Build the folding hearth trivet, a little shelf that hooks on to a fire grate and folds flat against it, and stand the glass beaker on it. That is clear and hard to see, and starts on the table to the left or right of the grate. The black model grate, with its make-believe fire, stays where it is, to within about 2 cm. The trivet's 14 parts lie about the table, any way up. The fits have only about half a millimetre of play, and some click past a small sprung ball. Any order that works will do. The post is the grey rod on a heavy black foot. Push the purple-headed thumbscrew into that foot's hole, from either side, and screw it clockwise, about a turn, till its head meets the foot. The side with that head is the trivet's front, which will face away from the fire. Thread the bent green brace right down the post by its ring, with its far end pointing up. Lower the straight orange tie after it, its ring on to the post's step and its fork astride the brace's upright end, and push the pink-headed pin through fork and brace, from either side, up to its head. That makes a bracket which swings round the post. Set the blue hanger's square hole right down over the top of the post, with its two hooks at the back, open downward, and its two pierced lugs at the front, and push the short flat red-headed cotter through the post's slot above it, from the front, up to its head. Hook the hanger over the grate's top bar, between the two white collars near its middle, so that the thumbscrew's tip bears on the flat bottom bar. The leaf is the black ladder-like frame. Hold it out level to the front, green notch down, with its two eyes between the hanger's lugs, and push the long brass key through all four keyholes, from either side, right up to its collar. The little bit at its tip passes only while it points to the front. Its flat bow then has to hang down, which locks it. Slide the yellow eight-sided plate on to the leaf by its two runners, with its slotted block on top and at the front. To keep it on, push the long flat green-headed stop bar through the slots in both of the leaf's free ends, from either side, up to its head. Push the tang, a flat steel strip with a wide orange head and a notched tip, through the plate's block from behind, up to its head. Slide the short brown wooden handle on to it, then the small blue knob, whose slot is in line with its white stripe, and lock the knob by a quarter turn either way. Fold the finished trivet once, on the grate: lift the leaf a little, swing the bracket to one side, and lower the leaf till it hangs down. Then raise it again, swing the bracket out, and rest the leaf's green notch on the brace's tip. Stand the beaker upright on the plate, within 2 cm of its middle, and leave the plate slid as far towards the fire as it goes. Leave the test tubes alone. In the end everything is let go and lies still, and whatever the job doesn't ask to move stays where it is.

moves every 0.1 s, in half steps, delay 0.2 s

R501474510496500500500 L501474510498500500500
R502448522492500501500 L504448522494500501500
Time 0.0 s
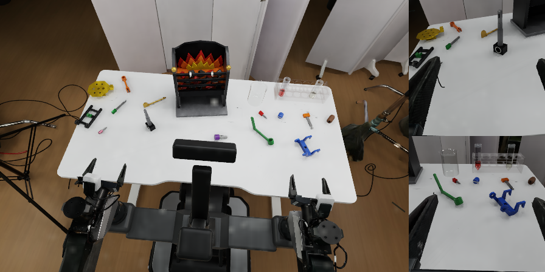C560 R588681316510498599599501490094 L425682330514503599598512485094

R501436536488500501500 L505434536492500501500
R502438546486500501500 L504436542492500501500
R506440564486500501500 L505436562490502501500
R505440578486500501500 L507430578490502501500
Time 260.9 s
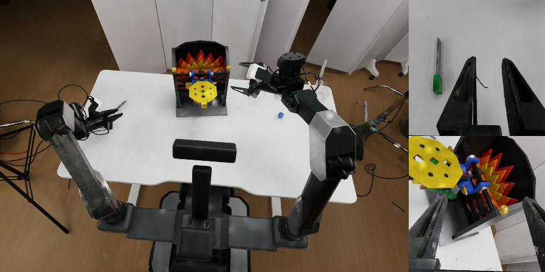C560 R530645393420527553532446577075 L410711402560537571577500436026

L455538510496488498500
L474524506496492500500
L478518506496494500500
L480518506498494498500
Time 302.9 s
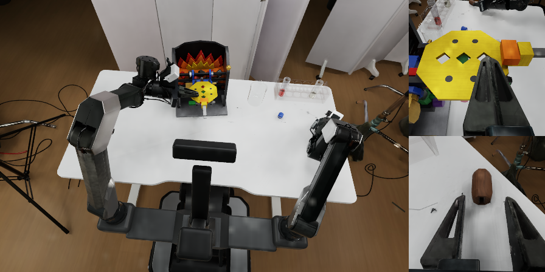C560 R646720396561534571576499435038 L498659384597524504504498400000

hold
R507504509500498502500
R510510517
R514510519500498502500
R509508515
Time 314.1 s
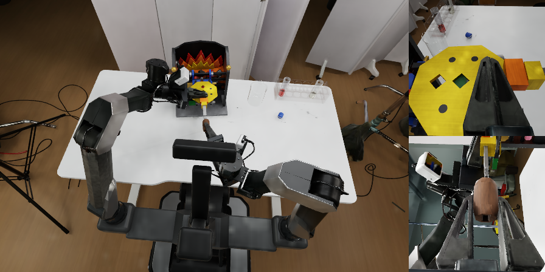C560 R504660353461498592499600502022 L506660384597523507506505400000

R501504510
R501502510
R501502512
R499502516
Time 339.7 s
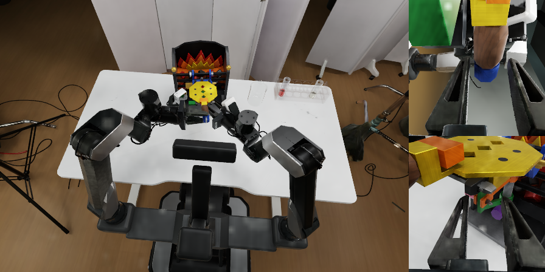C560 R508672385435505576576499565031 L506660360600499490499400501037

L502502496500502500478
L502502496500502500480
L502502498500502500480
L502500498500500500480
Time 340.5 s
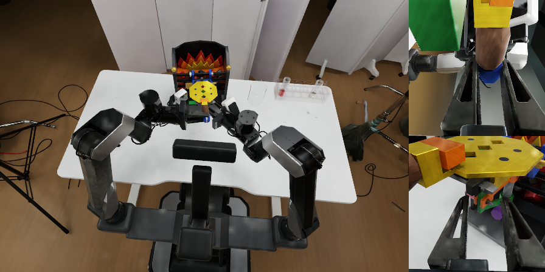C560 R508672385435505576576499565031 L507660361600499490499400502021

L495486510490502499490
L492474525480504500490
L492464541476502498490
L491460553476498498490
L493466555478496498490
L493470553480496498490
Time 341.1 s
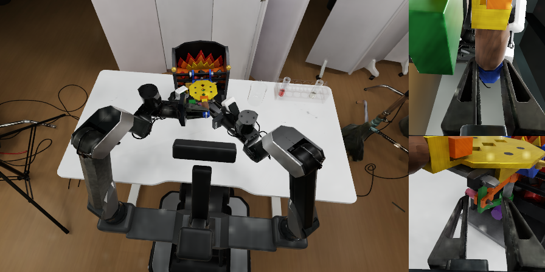C560 R508672385435505576576499565031 L506655365599497487500402519021

R485500511498498502500 L493482535490498497490
R470502523 L494492519
R464504529498496502500 L495496508
R466510527 L495496507
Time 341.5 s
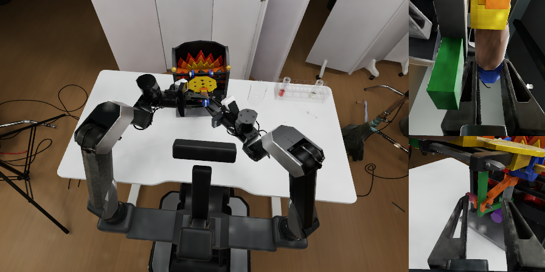C560 R506671387435504576576500565031 L506652371599495487499404528022

R474508526 L495496507
R478506526498500500500 L495498508
R487504515 L497498506
R495502507 L498498504
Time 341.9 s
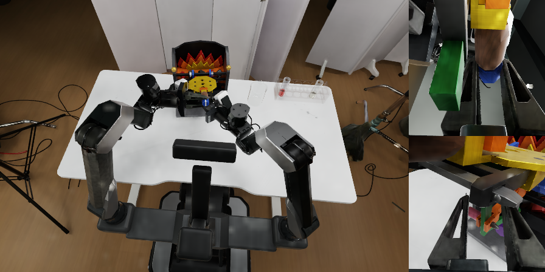C560 R501672392434505575575500566031 L505652371599495488498404528022

R498502500498500500482
R498504500498500500482
R498504498500500500490
hold
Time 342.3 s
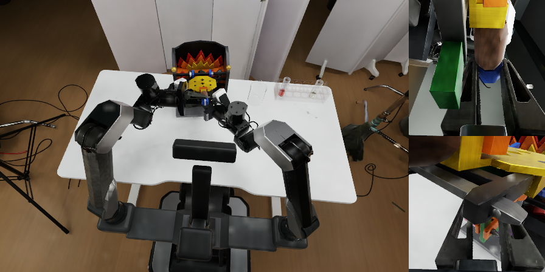C560 R500672393434505575575501566014 L505651371599494488498404528022

hold
hold
hold
R518498502500490500500
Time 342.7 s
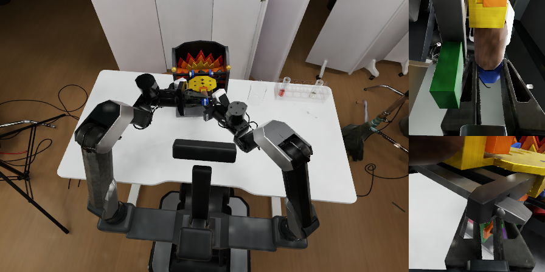C560 R500672393434505575575501566014 L505651371599494488498404528022

R539496505502480500500
R562500523500474498500
R571502532500470498500
R568500544500468500500
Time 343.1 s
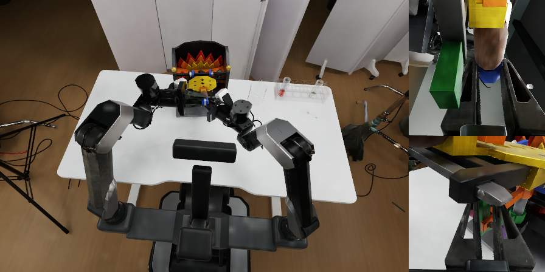C560 R505673393421506561561501579014 L505651371599494488498404528022

R561494549502470502500
R542502540500484500500
R531500535500486500500
R521498530502480500500
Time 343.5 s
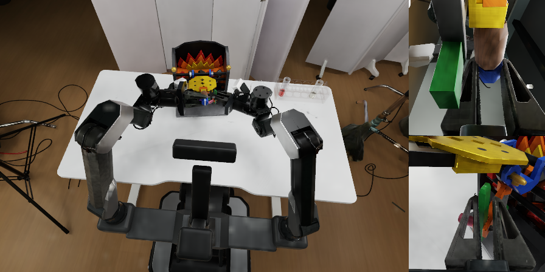C560 R515673400412506547547500588014 L505651371599494488498404528022

R523498536502484500500
R523502532500488500500
R516498525502490502495
R512498523502492502495
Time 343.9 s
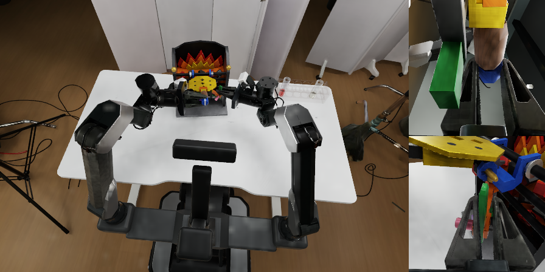C560 R517673404406506534534500594014 L505651371599494488498404528022

R510500519500492500500
R510500517500492500500
R510498519502492500500
R510498517502494500500
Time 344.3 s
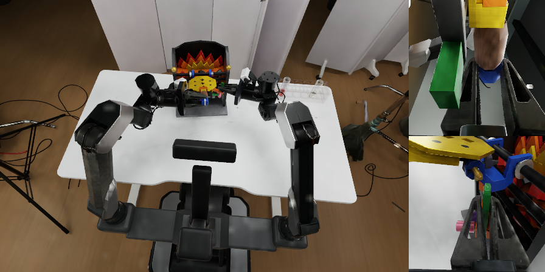C560 R518673407404505528528500596008 L505651371599494488498404528022

R507498511
R505498506
R504498504
R504500502
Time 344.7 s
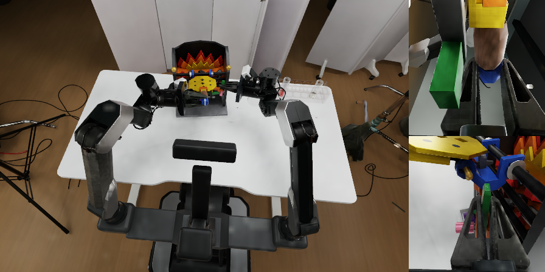C560 R519672409403505525525500597008 L505651371599494488498404528022

R504500502
R504498502
R504498502
hold
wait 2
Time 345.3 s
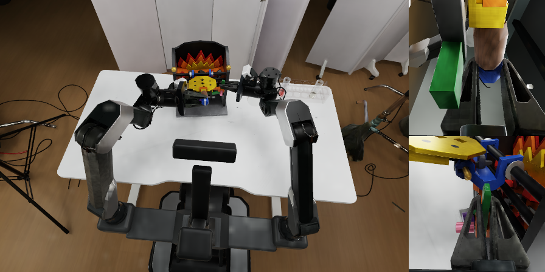C560 R519672409403505525525499597008 L505651372599494488498404528022

hold
L499514492510500501490
L499526484522502500490
L500544480528502502490
L502552482532502503490
L505556484532500503490
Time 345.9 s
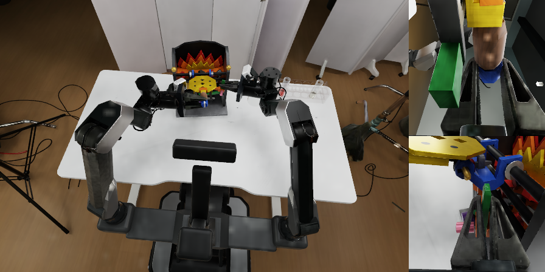C560 R519672409403505525525499597008 L505655370599496488497401513022

L505556488532500503490
L503556490535500505490
L503556494535500505490
L502556498532500503490
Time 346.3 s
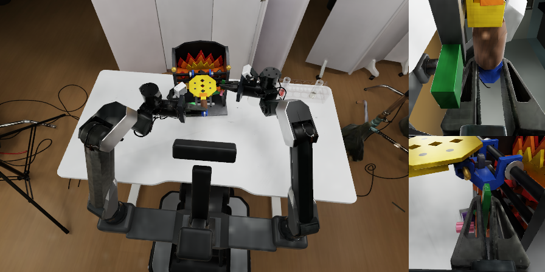C560 R519672409403505525525499597008 L505666368599501488499401486022

L502556502532500503490
L501556506534500503490
L499556510534500503490
L499554514534500503490
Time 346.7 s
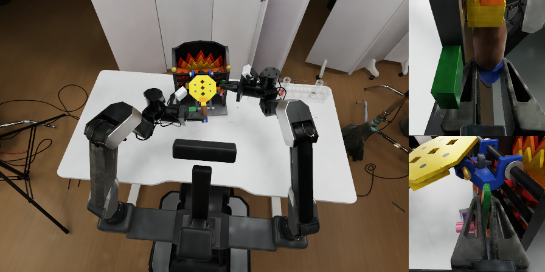C560 R519672409403505525525499597008 L505677369599506489501410457022

L500550518534500503490
L500550522534500503490
L500548524534500503490
L500546528534498503490
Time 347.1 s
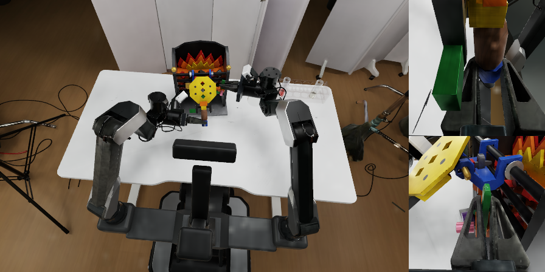C560 R519672409403505525525499597008 L505687373599510491502424435022

L499544530534498503490
L499542532534500503490
L497540536534500503490
L497536538536500503490
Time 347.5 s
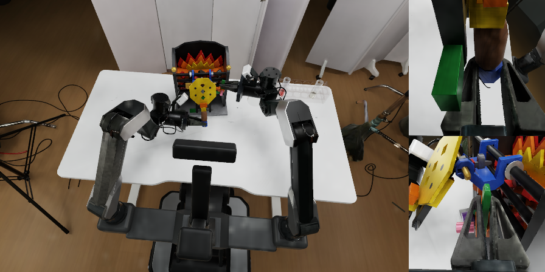C560 R519672409403505525525499597008 L505695378599514494503441419022

L498532540536498503490
L498528544534498503490
L498526542534500503490
L498516528520500502490
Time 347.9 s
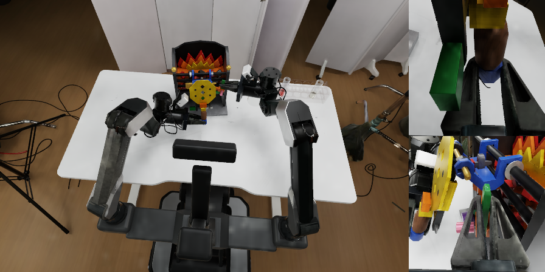C560 R519672409403505525525499597008 L505701386599516499504465406022

L498510524516500501490
L498508524520500500490
L498508526520500500490
L500506520516500501490
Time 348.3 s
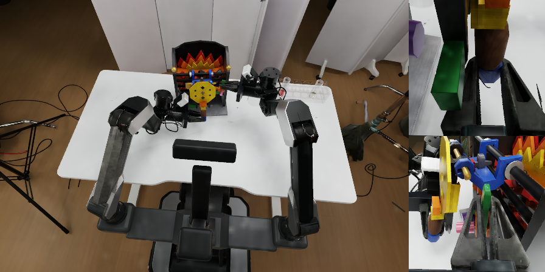C560 R519672409403505525525499597008 L504704391598517501505480402022

L499502512508500501490
L499502510508500501490
L499502512510500499490
L499502516512500499490
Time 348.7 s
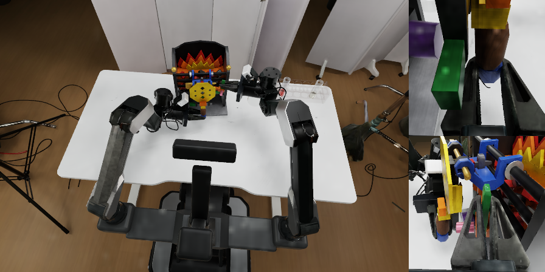C560 R519672409403505525525499597008 L504706394598518502505488401022

L499502516512500501490
L499500512510500501490
L501498506
hold
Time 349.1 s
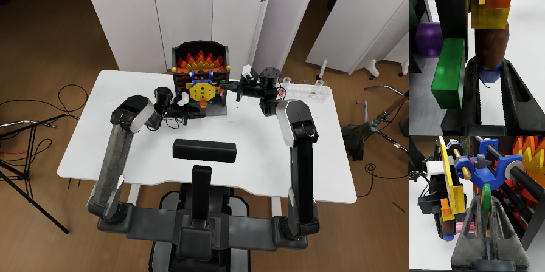C560 R519672409403505525525499597008 L504707397598518504505495400022

hold
hold
L503492484490502499490
L503486466480502498490
L504480453470504499490
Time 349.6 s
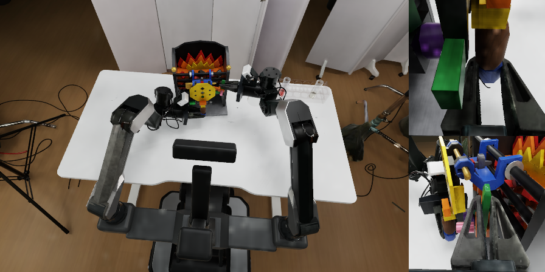C560 R519672409403505525525499597008 L504706396598518504505491401022

L507476445466504497490
L507474445464502497490
L505472447464504497490
L506468449464504497490
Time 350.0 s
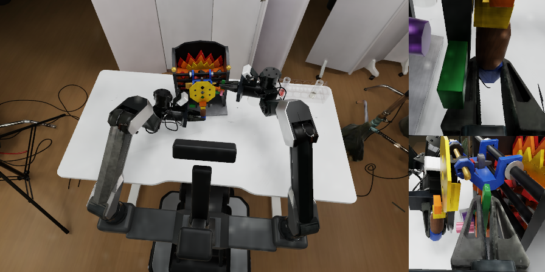C560 R519672409403505525525499597008 L504702387599517499505465406022

L506466451464502499490
L506462453464504499490
L504460455464504497490
L502458460464502497490
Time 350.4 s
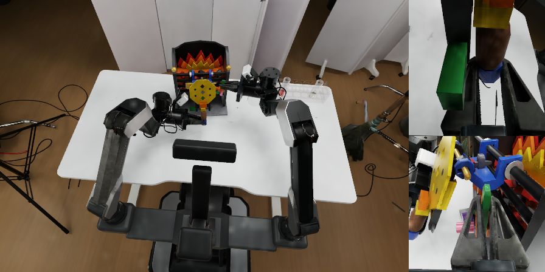C560 R519672409403505525525499597008 L505696379599515494504441419022

L503458462466502497490
L503454466466502497490
L503454470466502499490
L504452474466502499490
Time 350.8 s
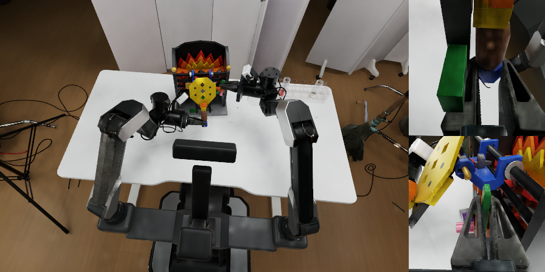C560 R519672409403505525525499597008 L505689373599511490503423436022

L502450476464502497490
L502448480464502497490
L503446484466502497490
L501444488466502497490
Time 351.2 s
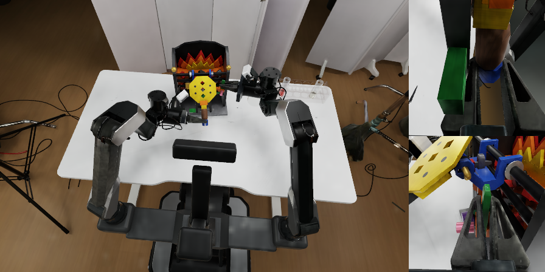C560 R519672409403505525525499597008 L506679369599507487501409459022

L501444492466502497490
L500446498466500497490
L498446502466500497490
L498446504466500497490
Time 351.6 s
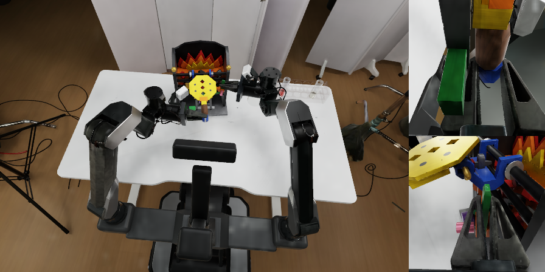C560 R519672409403505525525499597008 L506669368599502486500401485022

L499446508466500497490
L497448512466500497490
L497450514468500497490
L497458516472500498490
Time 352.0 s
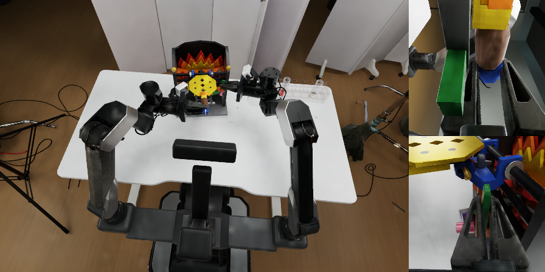C560 R519672409403505525525499597008 L506658369599497486498401512022

L500466518476500498490
R492500483498508498500 L499482510486500499490
R487500467496518498500 L500496504
R473500446496528498500
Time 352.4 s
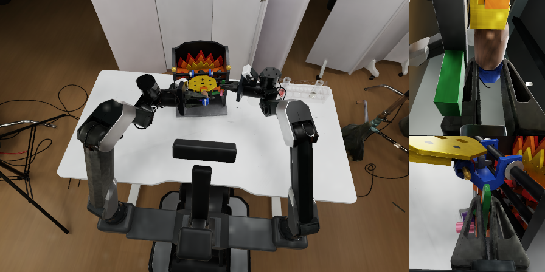C560 R520673409404506528528500596008 L505651372599493487497404529022

R462494437500532500500
R452496436500534500500
R451500444500532500500
R462500457498516500500
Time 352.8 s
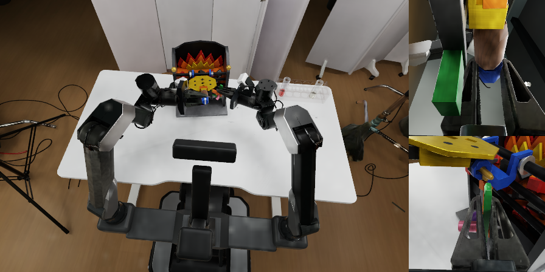C560 R515673401414506551551500586008 L505651372599493487497404529022

R465500469498514500505
R464500477500518500500
R458500474500516500500
R466500479500512500500
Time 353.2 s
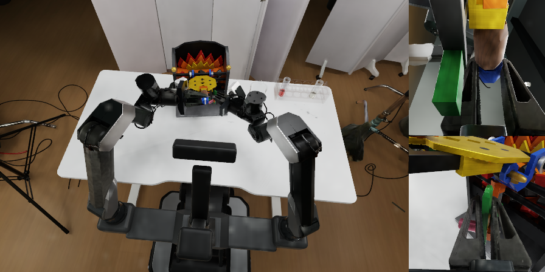C560 R509673397424506564565500576012 L505651372599493487497404529022

R475500486500508500500
R479500490500508500500
R479502494500508500500
R479502494498506500500
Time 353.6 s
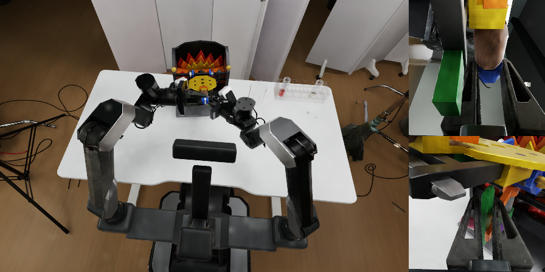C560 R504673395430506571571500570012 L505651372599493487497404529022

R479502494498506500500
R482500496500508500500
R486500495
R490502495
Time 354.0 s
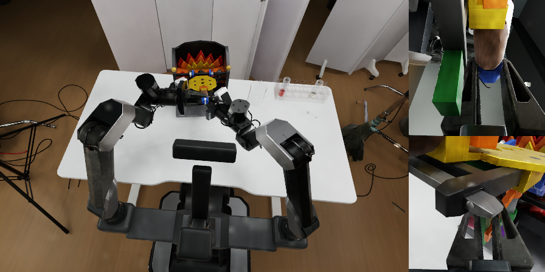C560 R501672394434506575575500566012 L505651372599493487497404529022

R496502498
R496502498
hold
hold
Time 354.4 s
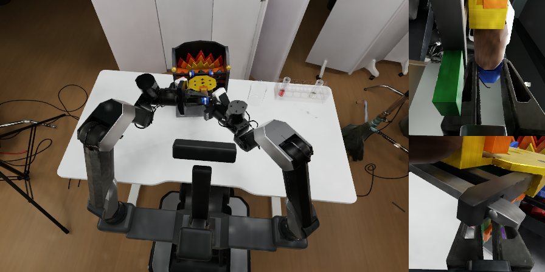C560 R500672394434506575575500566012 L505651372599493487497404529022

hold
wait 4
R500500500500500500511
R500500500500500500511
R500500500500500500506
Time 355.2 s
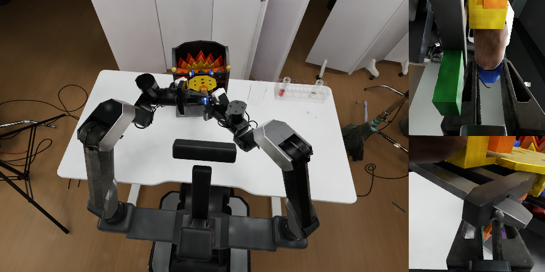C560 R500672393434506575575500566019 L505651372599493487497404529022

hold
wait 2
R519496482
R537494465
R548494454
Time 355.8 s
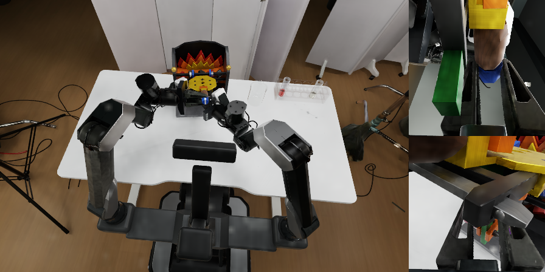C560 R501673392434507575575500566023 L505651372599493487497404529022

R548488452
R532494471 L499514494510500501490
R515498489 L499528486518502502490
R506498499 L501536484520502502490
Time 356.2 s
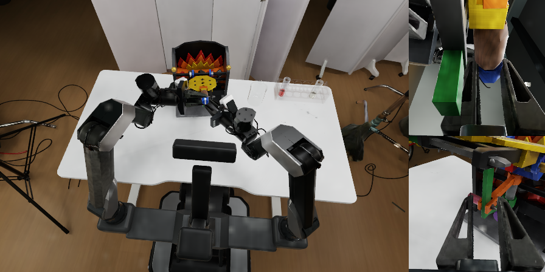C560 R508672385434506575575501566023 L505652372599494487497403523022

R504502500 L503532488518502502490
R504502500 L503524490514502501490
R504502500 L501520492512502501490
L501518494512500501490
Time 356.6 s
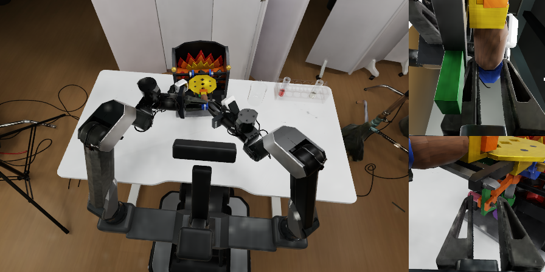C560 R508672385434506575575501566023 L505657370599496485498401512022

L501518494510500501490
L500510502
L499506508
L499504514502500500490
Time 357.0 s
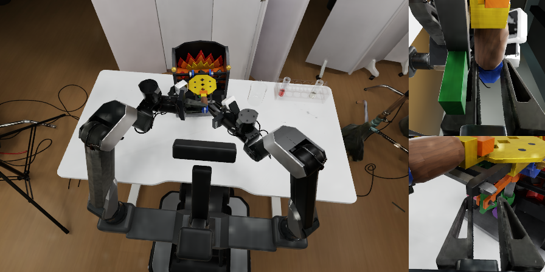C560 R508672385434507575575501566023 L505660369599498485498400505022

L499502510
L497504508
L496504504
L498502504
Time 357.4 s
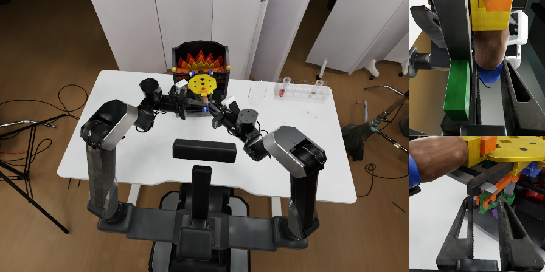C560 R508672385434507575575501566023 L505660370599498484498400503022

L498504504
L498504504
L498502504
L498502504
L498502504
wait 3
L500502502500498500517
L500502500498500500517
L478500502498500500514
L457494496
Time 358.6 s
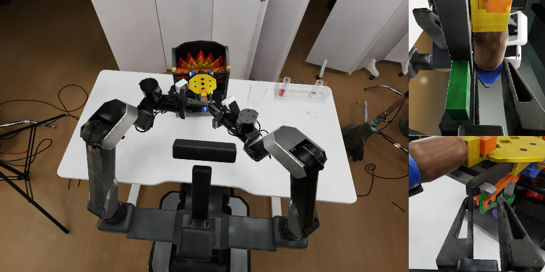C560 R508672385434507575575501566023 L505660372599498486498400504036

R523516514498506500513 L442496501502502500516
R545530528496514498513 L440494501504502500515
R541530527496514498507 L458494500502500500508
R542536526494514497520 L468496499500500498508
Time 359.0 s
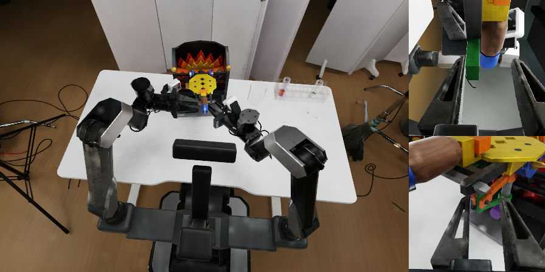C560 R512672387437506577577501563034 L495661373599498485499400504052

R551538532494516497519 L468496497500504498508
R564542539494520497511 L464500499502502500505
R542532526494514499500 L476504500
R540532525494514499519 L492500495
